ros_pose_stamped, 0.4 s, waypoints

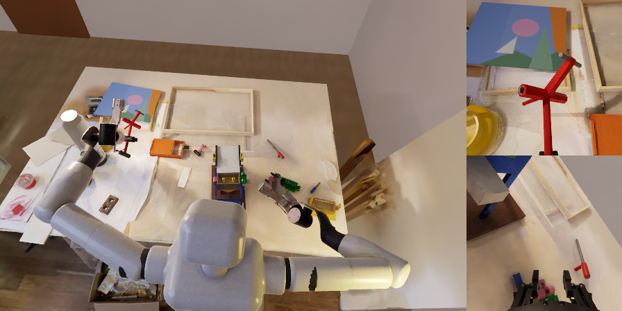R 448 -191 67, 85 38 -36, 52 -54 66, 33. L 581 470 108, 57 8 -82, 6 -100 -5, 11. Camera -195 -36 1152, 57 1 -82, 6 -100 3
right_pose: {position: {x: 0.4479, y: -0.1909, z: 0.0670}, orientation: {x: 0.681, y: 0.467, z: 0.555, w: 0.102}}
right_gripper: {position: 0.0331}
left_pose: {position: {x: 0.5808, y: 0.4696, z: 0.1075}, orientation: {x: -0.953, y: -0.021, z: -0.299, w: 0.035}}
left_gripper: {position: 0.0111}

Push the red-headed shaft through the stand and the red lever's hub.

right_pose: {position: {x: 0.5204, y: -0.2360, z: 0.0728}, orientation: {x: 0.817, y: 0.338, z: 0.468, w: -0.013}}
right_gripper: {position: 0.0344}
left_pose: {position: {x: 0.5808, y: 0.4696, z: 0.1075}, orientation: {x: -0.954, y: -0.021, z: -0.298, w: 0.035}}
left_gripper: {position: 0.0000}
